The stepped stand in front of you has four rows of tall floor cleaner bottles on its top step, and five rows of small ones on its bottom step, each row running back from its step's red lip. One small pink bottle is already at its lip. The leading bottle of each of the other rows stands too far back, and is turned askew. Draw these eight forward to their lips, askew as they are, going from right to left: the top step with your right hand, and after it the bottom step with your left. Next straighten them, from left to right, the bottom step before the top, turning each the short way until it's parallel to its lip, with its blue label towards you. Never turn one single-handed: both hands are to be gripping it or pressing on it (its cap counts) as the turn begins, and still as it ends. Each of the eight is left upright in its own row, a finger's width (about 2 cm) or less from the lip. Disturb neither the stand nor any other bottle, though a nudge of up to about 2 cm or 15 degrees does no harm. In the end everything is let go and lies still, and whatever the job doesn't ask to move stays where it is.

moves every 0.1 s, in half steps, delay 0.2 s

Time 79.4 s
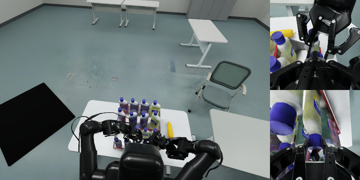C549 R527763338448577537442500418042e604670298 L528756337580557484480500402000e436677328

R535470490498480496500 L514478498499482494500
R546466493499476494500 L520474496499476492500
R552468500499474492500 L527474489499476492500
R553472504499472492500 L531476489499474492500
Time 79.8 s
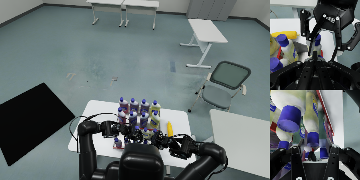C549 R531759334446579528453499412053e606667293 L530752337583555492490500400000e434675327

R551480511499472492500 L533480484499474490500
R545486509499476492500 L532486480499478490500
R529492507499486494500 L522494482499488494500
R523498504499486494500 L518498484500490496500
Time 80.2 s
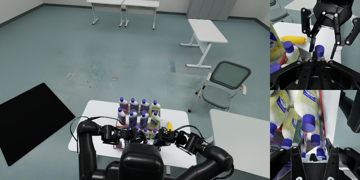C549 R541755334446583515473500404053e608663287 L536747337587549510511501401000e435674327

R522502502499482494500 L517498492500486496500
R523502504500484496500 L517500488500488496500
R518502502500488496500 L515500488500490496500
R516506500500488496500 L513502489500492496500
